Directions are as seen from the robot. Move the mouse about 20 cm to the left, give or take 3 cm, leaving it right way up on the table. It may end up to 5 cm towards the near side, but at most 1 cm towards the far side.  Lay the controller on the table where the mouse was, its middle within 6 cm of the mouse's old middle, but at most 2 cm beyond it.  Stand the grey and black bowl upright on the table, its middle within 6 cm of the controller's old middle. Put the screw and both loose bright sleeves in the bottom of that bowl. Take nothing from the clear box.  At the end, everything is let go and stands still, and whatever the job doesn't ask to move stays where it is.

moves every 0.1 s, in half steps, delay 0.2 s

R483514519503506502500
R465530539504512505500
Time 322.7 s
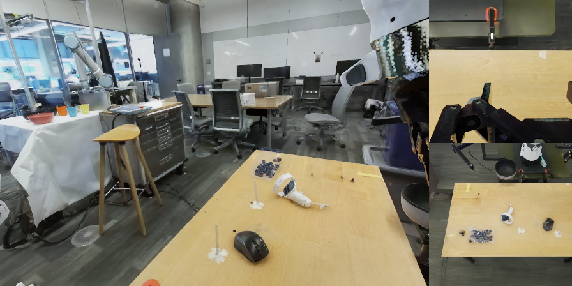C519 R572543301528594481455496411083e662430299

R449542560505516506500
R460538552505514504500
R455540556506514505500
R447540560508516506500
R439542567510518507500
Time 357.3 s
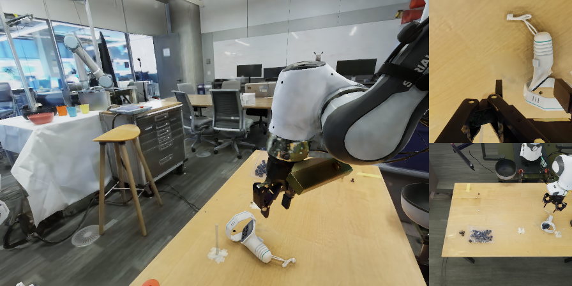C519 R534585359494599516410501456059e617445312

R581488506496520492500
R581486509498522493500
R587484514496526492500
R571484512496520495500
R573480513496520495500
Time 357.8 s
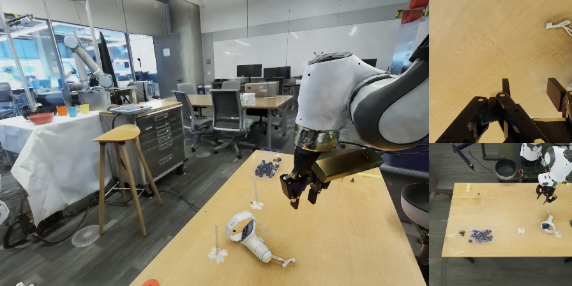C519 R554583363501599514404505472045e628439313

R577480514496522495500
R588480517495524494500
R572480515495520496500
R575478517495522496500
R578478520495524496500
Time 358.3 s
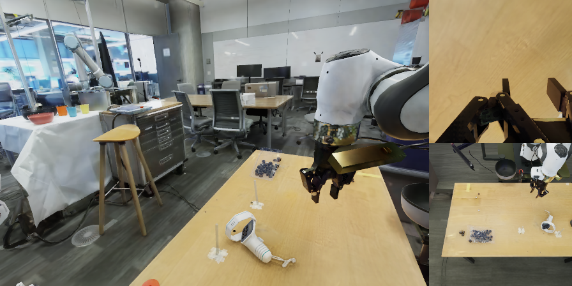C519 R567582366505599512402507484045e635436314

R589478522494526495500
R571480519495520496500
R573478520495522496500
R575478520495522496500
R586478523495526496500
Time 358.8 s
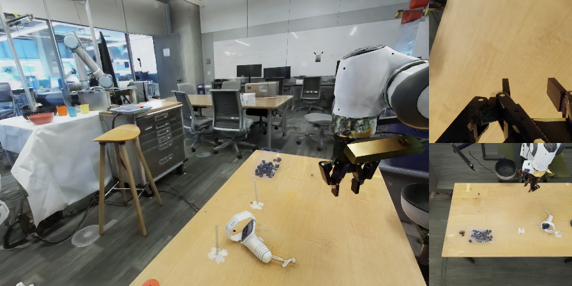C519 R583581369509599509400510498045e645433316

R571480522495522496500
R574478521494522498500
R576478523494522498500
R586478526494526498500
R570480523494522498500
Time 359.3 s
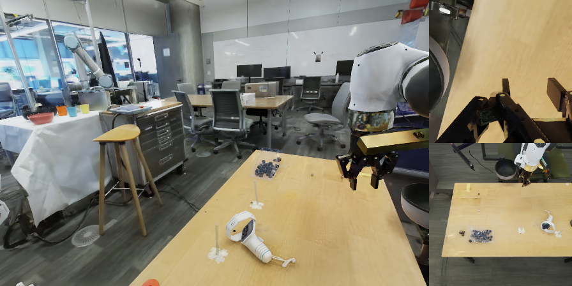C519 R598579373513599504402512512045e655432318

R573480523494522498500
R577482524495522496500
R582484528495524496500
R572484525497522498500
R561492522496520499500
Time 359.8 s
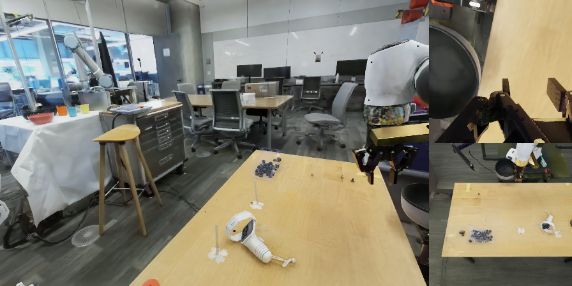C519 R612578376515599500404515524045e663431317

R549498518496516499500
R542504517497514498500
R537506518497510498500
R533506520498508499500
R529504522498508499500
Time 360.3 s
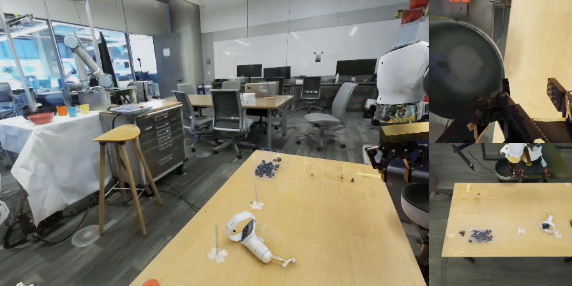C519 R624579378515599495408516535045e668431317

R526504522498506499500
R522506524
R522506524500504497500
R522508524
R516506525
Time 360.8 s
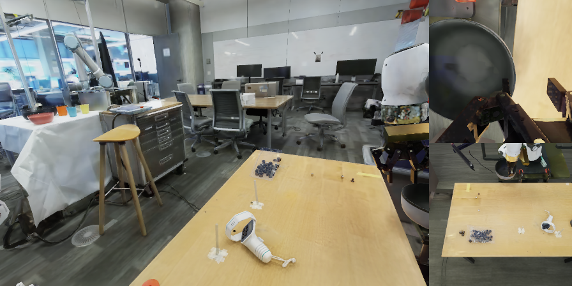C519 R628580379515599493409517539045e669431317

R512504524
R509502524
R506500525
R506500525
R505500524
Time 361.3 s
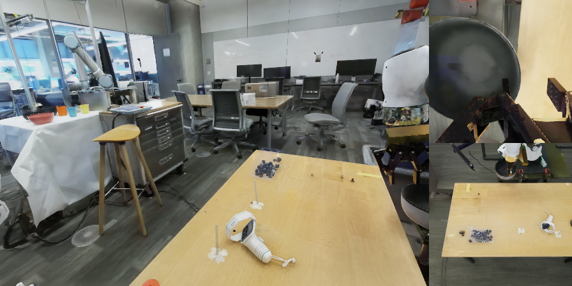C519 R630581379517598492410518540045e668431318

R506498522
R503498520
R499498514
R497498508
hold
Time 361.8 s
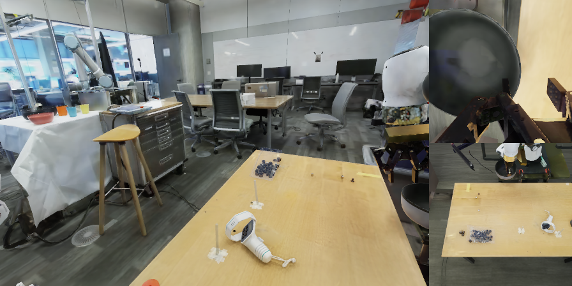C519 R631581381516598493410518539045e667431318

R495500496
R496500495
R496500495
R496500495
R496500495
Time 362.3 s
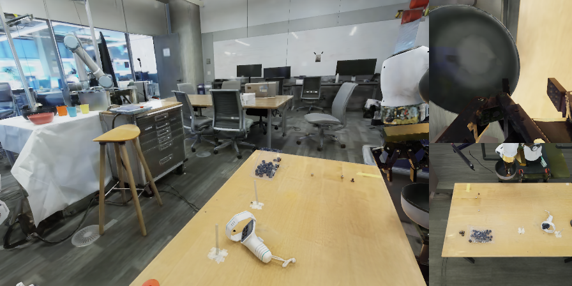C519 R631581382517598493410518540045e666431319

R496500495
R498500496
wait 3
R507524490
R515550487
R518570486
R522580491
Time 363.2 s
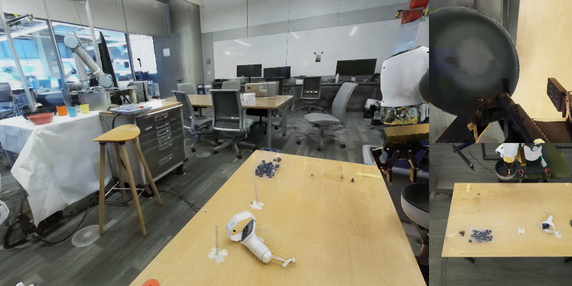C519 R630582381516598493410517540045e664432319

R523574500
R522564504
R520548507
R512534507
R508520506
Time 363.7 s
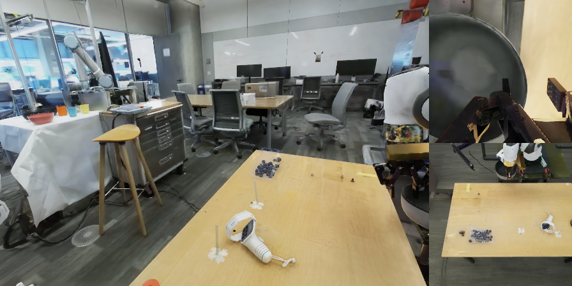C519 R632592379515599492410517540045e652433324

R504510508
R504504508
R501502508
R501502508
R501502508
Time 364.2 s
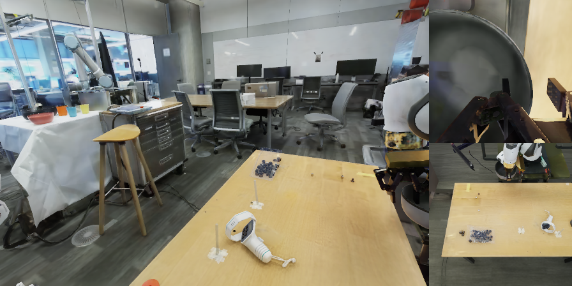C519 R634597379517598492410519540045e645435326

R502502507502500501460
R504502505502502501460
R502502504500502500460
R502500501500500500467
R500500500500500500476
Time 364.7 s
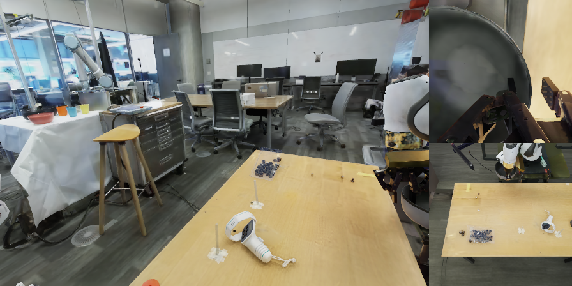C519 R634597380516598493410518540028e644435326

R499500502500500500486
R500500500500500500494
R500500500500500500494
R500500500500500500494
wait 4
R497486500
R496472502
R492444504
R488418503
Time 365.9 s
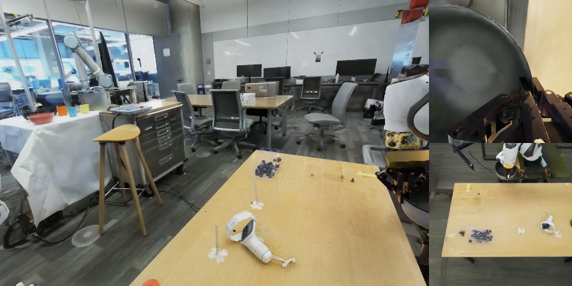C519 R634597380516598493410518540006e644435326

R487424497
R489442491496506505494
R495464486498504503494
R503480487
R505488486
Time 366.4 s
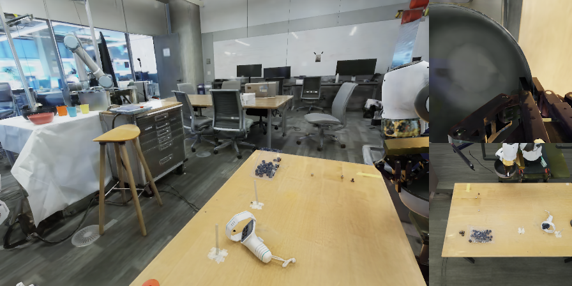C519 R632589382516598494410517539006e655433323

R507490485
R504492488
R500492490
R498494493
R496498495
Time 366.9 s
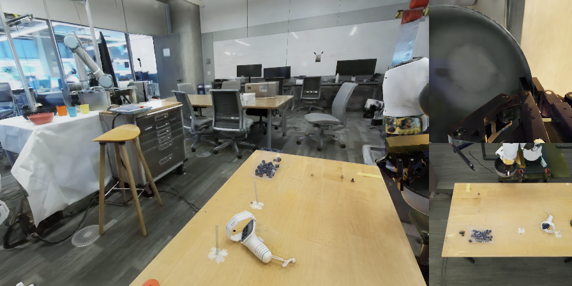C519 R633587381517598493410518540006e659432321

hold
hold
hold
R502502504
R502502504
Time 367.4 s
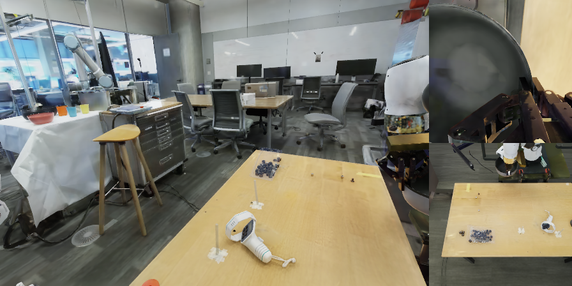C519 R632586380516598493410517540006e661432321

R502502504
R502502504
R502502504
R502502504
R477502517
R449502531
R434502537
R421504548
R417506550
R414508553
R434508543
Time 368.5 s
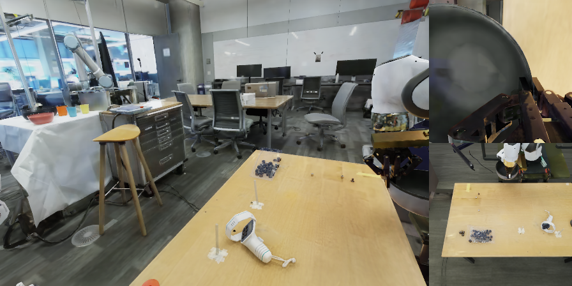C519 R623586384514599494410516542006e654433322

R434508543
R430508542
R419506546
R432506539
R430508539
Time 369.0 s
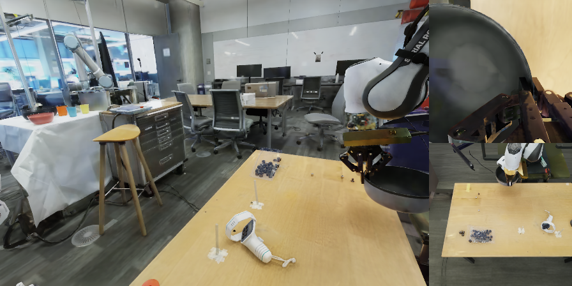C519 R610586391516599494411517541006e639436324

R427510543
R418510545
R432510539
R430512539
R426514541
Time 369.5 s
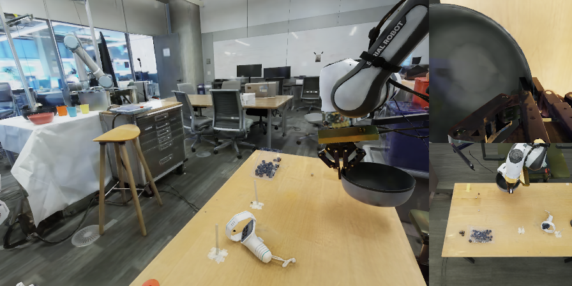C519 R596585398517598495411517541006e629441325

R415512546494498501494
R431512538493498502494
R427514540493498502494
R424516540493498502494
R413514544496498502494
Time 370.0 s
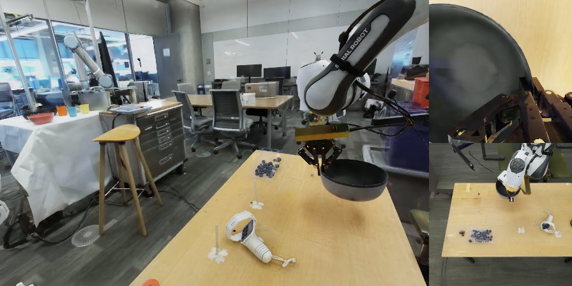C519 R584585405517598495411518541006e620447328

R428514535
R424516537
R419518536493500502494
R410516542493500502494
R425516536493502502494
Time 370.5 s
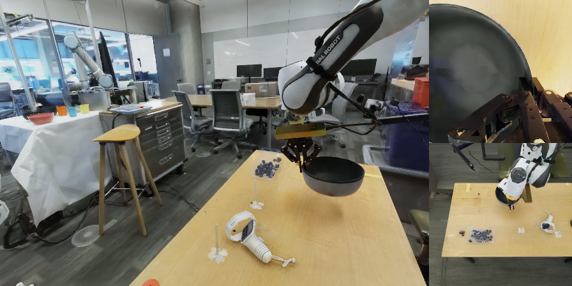C519 R571585412517598496410517540006e613453331

R425532536
R425544536
R423552534
R438546525
R454554518
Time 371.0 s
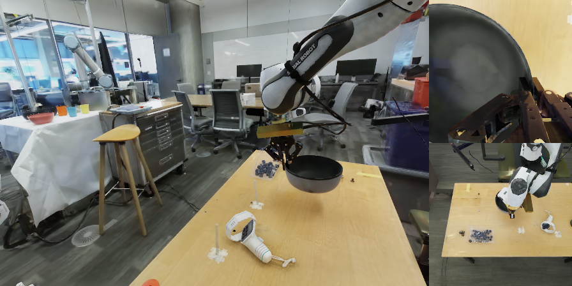C519 R559586418517598495410518540006e607462336

R467556510
R474556505495502504494
R478552503495502504494
R479540501495502504494
R482536501496502505494
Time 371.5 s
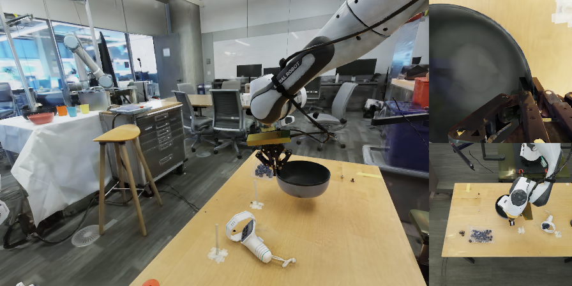C519 R553593422518598495410519540006e602470340

R483534499495502506494
R485534496495504506494
R487532497495504506494
R487530497495502506494
R486528499495502506494
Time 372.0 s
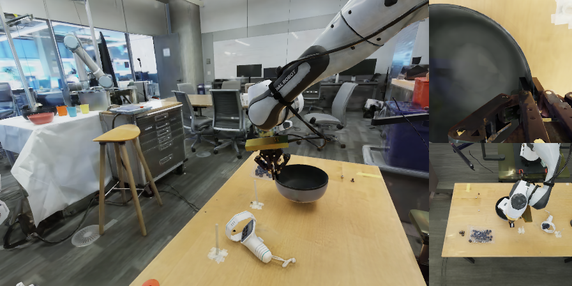C519 R552597422519598495410520539006e601474341

R486526499497502508494
R486526499497502508494
R486524499497502508494
R486524499497502508494
R486522499497502508494
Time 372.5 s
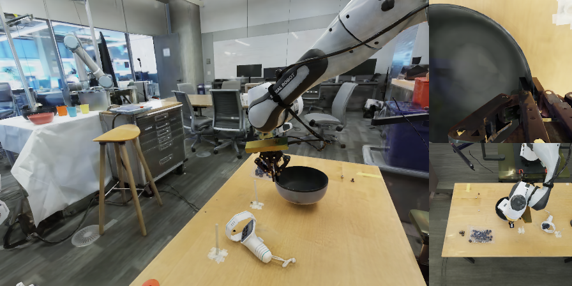C519 R552599422519598494410520540006e601475341

R486520499497502508494
R486520499497502508494
R486520499497502508494
R490518500
R494512501
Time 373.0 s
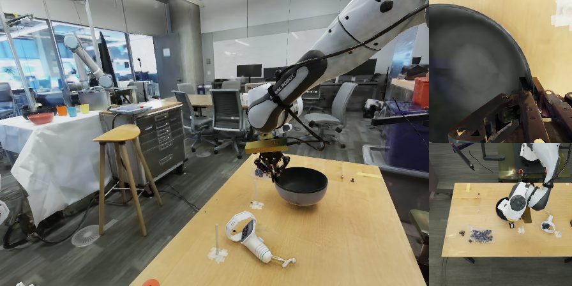C519 R552600422518598494410519540006e601475342

R496506502
hold
hold
hold
hold
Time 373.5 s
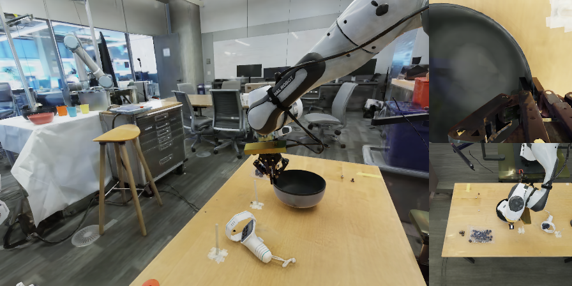C519 R551602422516598493410518541006e601476343

hold
R501500498500500500528
R501500498500500500528
R501500498500500500527
R502502497501500498518
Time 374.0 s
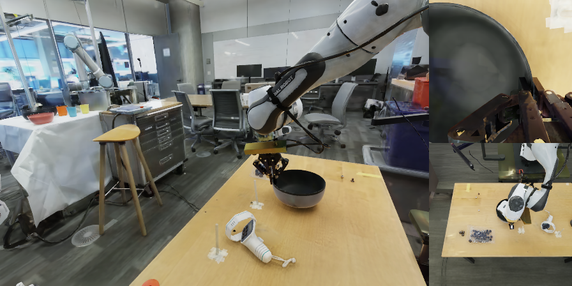C519 R550602422516598493410517540006e601476343

R502502497501500498509
hold
hold
hold
hold
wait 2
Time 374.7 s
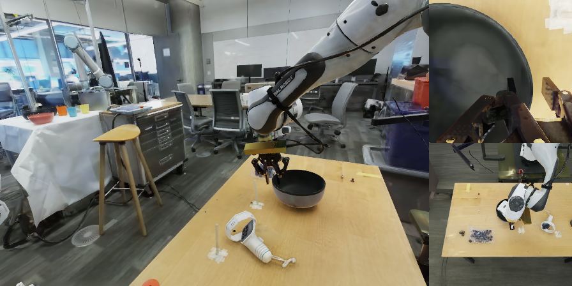C519 R550602422516598493410517540034e601476343

R504500501
R498454506500494500500
R494410511500488500500
R507392518502470501500
R524386521499458502500
R548412519499448502500
